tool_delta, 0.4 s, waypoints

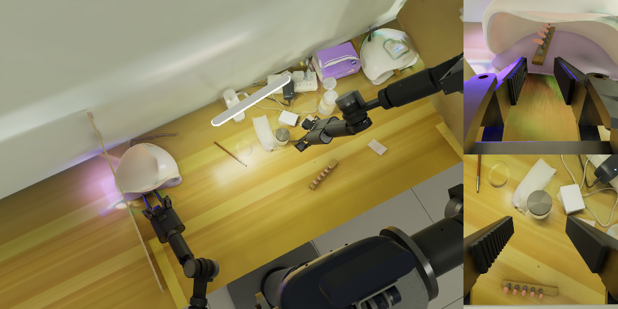R 221 1305 475, -34 91 25, 59 0 81, 64. L -292 1398 289, -50 43 75, 84 1 55, 34. Camera 1429, -1 95 30, 100 1 0

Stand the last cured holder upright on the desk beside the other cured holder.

R498499502500500500502 L507499536500500500501
